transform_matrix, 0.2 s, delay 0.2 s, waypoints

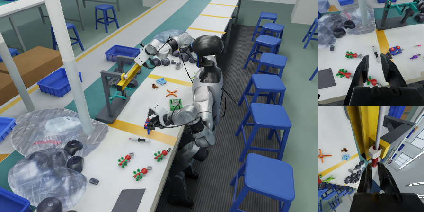R 379 -104 327, 60 -48 -65, 73 -2 68, 11. L 213 267 191, 79 -19 -59, -24 -97 0, 24. Camera -34 966 893, 22 -75 -63, -96 -28 0
right matrix: 0.337 0.728 0.596 0.379 0.880 -0.018 -0.476 -0.104 -0.336 0.685 -0.647 0.327; gripper: 0.011
left matrix: 0.569 -0.239 0.787 0.213 -0.143 -0.971 -0.192 0.267 0.810 -0.003 -0.587 0.191; gripper: 0.024

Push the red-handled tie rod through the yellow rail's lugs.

right matrix: 0.326 0.734 0.596 0.378 0.882 -0.010 -0.471 -0.096 -0.340 0.680 -0.650 0.327; gripper: 0.000
left matrix: 0.567 -0.239 0.788 0.214 -0.145 -0.971 -0.191 0.267 0.811 -0.006 -0.585 0.190
